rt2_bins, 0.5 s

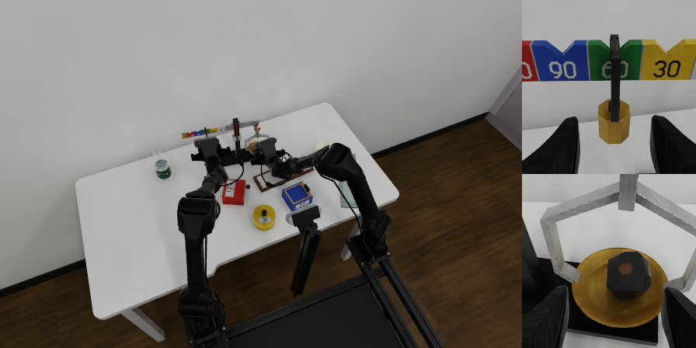R 510 -116 79, 88 -1 -47, -1 -100 0, 50. L 556 83 173, 96 -15 -26, -15 -99 0, 39. Camera -316 243 1181, 53 -23 -81, -40 -92 0

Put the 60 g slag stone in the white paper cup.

0 152 120 115 128 128 128 123 128 128 128 128 128 128 149
